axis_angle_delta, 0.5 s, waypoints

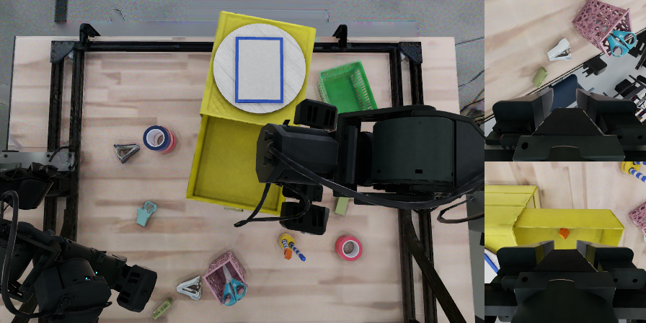R 26 -86 247, 1 23 -97, -99 16 3, 28. L -198 194 156, -50 -44 -75, -9 -83 55, 30. Camera 1 3 699, 8 -2 -100, 0 -100 2

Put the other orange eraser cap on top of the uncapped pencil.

right position: 0.5 3.0 -2.0; rotation: -1.00 -0.05 0.06 2.2; gripper: 2.9
left position: 0.0 0.0 -0.1; rotation: 0.81 0.12 0.58 0.1; gripper: 3.0
